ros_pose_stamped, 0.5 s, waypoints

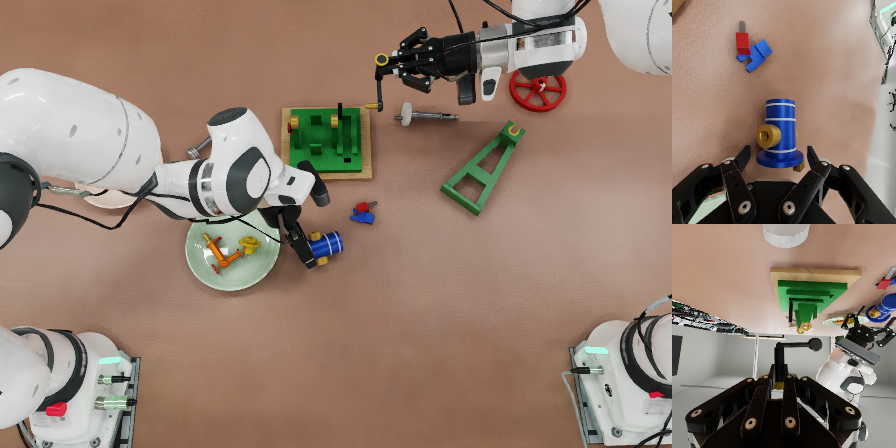R 548 -81 204, 2 97 -23, -100 0 -7, 17. L 221 88 26, -43 -31 -85, -78 -35 52, 88. Camera -66 13 1039, 33 1 -94, -2 -100 -2
right_pose: {position: {x: 0.5480, y: -0.0812, z: 0.2041}, orientation: {x: -0.567, y: 0.540, z: 0.420, w: 0.459}}
right_gripper: {position: 0.0168}
left_pose: {position: {x: 0.2214, y: 0.0875, z: 0.0265}, orientation: {x: 0.814, y: -0.512, z: -0.105, w: 0.254}}
left_gripper: {position: 0.0881}

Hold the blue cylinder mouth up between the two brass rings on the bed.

right_pose: {position: {x: 0.5480, y: -0.0812, z: 0.2041}, orientation: {x: -0.567, y: 0.541, z: 0.420, w: 0.458}}
right_gripper: {position: 0.0000}
left_pose: {position: {x: 0.2202, y: 0.0898, z: 0.0296}, orientation: {x: 0.814, y: -0.512, z: -0.105, w: 0.254}}
left_gripper: {position: 0.0277}
